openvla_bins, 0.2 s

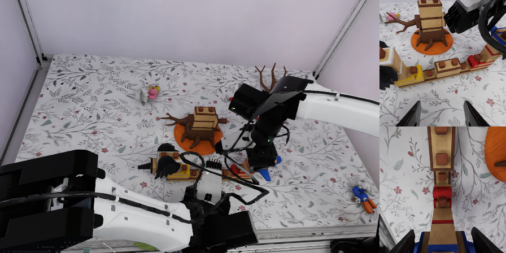R 169 88 737, -11 62 78, -9 -78 61, 73. L 41 158 656, 9 -30 95, 98 19 -4, 53. Camera 699, 15 -62 -77

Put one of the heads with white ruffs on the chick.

128 124 124 128 128 128 220 128 128 128 128 128 128 143
